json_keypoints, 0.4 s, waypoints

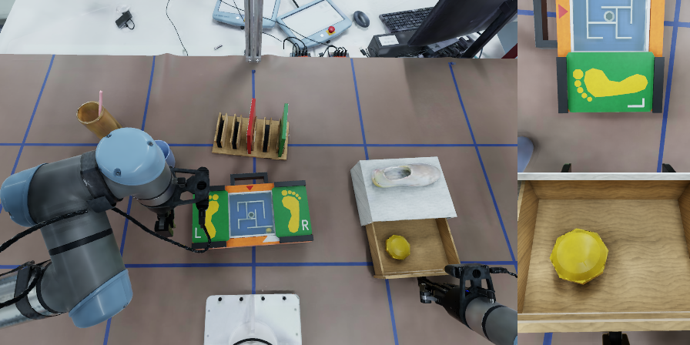R 144 -478 52, 29 1 -96, 4 -100 0, 13. L 334 193 196, -1 11 -99, -100 -5 0, 88. Camera 191 -3 820, 35 -2 -94, -2 -100 2
{"right": {"points": [109.4, -479.3, 167.1, 143.8, -461.0, 52.4, 145.1, -494.3, 52.3]}, "left": {"points": [334.4, 180.3, 315.2, 279.9, 190.3, 196.0, 387.3, 196.1, 195.9]}}

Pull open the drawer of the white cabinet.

{"right": {"points": [103.0, -479.8, 168.1, 137.6, -468.5, 53.3, 138.4, -488.5, 53.4]}, "left": {"points": [334.6, 180.6, 315.1, 280.0, 190.4, 195.9, 387.4, 196.2, 195.7]}}
